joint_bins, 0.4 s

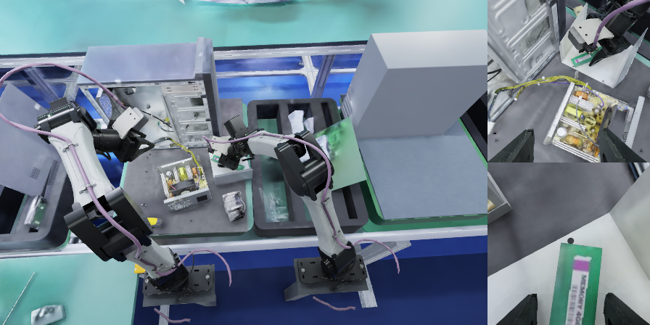R joints 32 131 88 -19 -20 -35, 414 91 125, 20 52 -83, 95 -32 2, 40. L joints 30 95 97 -84 45 79, 330 286 392, 43 -57 -70, -79 -62 1, 39. Camera -111 38 1001, 50 -3 -86, -6 -100 0

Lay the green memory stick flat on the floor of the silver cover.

116 110 128 107 118 114 116 128 128 128 128 128 128 114
